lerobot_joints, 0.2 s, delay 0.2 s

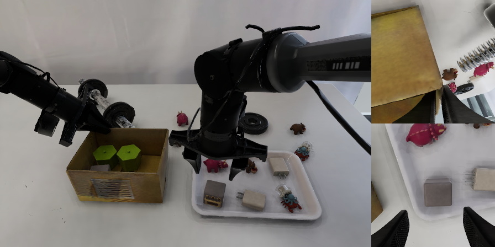R joints 38 109 -80 -1 60 55, 315 -67 106, 14 -3 -99, -26 -97 -1, 57. L joints -1 126 -93 -52 67 -55, 458 184 95, 17 -66 -73, 96 -5 27, 6. Camera -8 -16 457, 80 1 -60, 0 -100 -1
{"right_j1.pos": 38.1, "right_j2.pos": 109.4, "right_j3.pos": -80.4, "right_j4.pos": -1.0, "right_j5.pos": 60.5, "right_j6.pos": 54.7, "right_grip.pos": 57, "left_j1.pos": -0.5, "left_j2.pos": 125.8, "left_j3.pos": -92.7, "left_j4.pos": -51.8, "left_j5.pos": 67.3, "left_j6.pos": -55.1, "left_grip.pos": 6}

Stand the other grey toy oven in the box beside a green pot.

{"right_j1.pos": 37.7, "right_j2.pos": 112.6, "right_j3.pos": -76.0, "right_j4.pos": -1.1, "right_j5.pos": 53.0, "right_j6.pos": 55.1, "right_grip.pos": 58, "left_j1.pos": -0.5, "left_j2.pos": 125.8, "left_j3.pos": -92.7, "left_j4.pos": -51.8, "left_j5.pos": 67.3, "left_j6.pos": -55.1, "left_grip.pos": 1}
